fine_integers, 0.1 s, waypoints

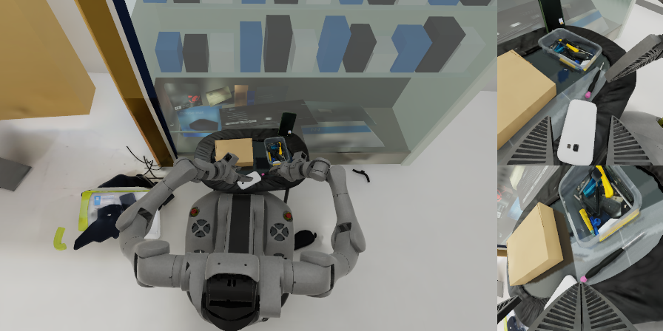R 593 -138 70, 37 54 -76, -18 -76 -63, 0. L 562 -6 91, 41 -55 -73, -72 -69 12, 81. Camera -157 -29 1326, 53 0 -85, 5 -100 2
59280,-13825,6953,-24353,3915,-3912,0,56153,-591,9104,24193,-9647,8769,8074

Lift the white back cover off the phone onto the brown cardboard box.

60234,-13630,7114,-24240,4314,-3289,0,57001,-1091,9064,24328,-10804,8449,8188
